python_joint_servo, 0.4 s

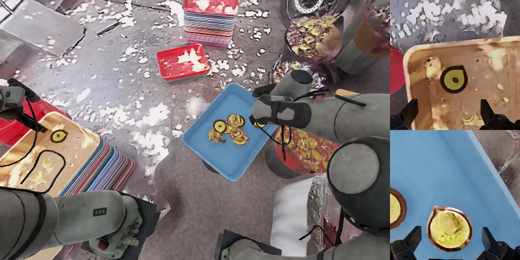R joints -16 31 21 -119 -15 149 -21, 589 -203 500, 4 4 -100, 57 -82 -1, 88. L joints 28 -1 35 -141 2 140 76, 212 688 623, 0 0 -100, -26 -97 0, 88. Camera 118 -19 1309, 37 12 -92, 31 -95 0
right.servo_j([-0.286, 0.540, 0.361, -2.082, -0.270, 2.607, -0.368])
right.gripper.move(0.088)
left.servo_j([0.489, -0.022, 0.614, -2.454, 0.041, 2.445, 1.321])
left.gripper.move(0.088)

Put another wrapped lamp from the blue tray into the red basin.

right.servo_j([-0.181, 0.320, 0.377, -2.138, -0.136, 2.448, 0.092])
